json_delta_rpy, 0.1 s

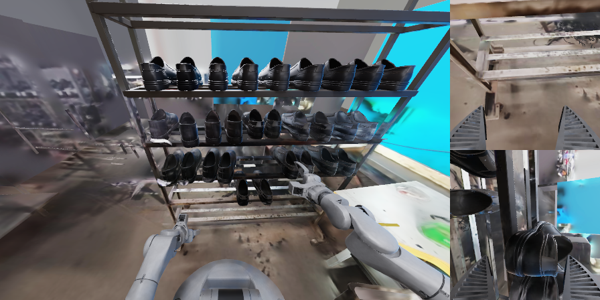R 560 -354 73, 92 -7 -38, 38 -3 93, 119. L 438 234 -281, 52 0 -86, -1 -100 -1, 119. Base. Camera 44 25 559, 84 0 -54, 0 -100 1

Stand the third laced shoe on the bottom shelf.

{"right": {"position": {"x": 0.2, "y": -0.3, "z": -1.2}, "rotation": {"roll": -0.1, "pitch": -1.1, "yaw": 0.1}, "grip": 1.00}}
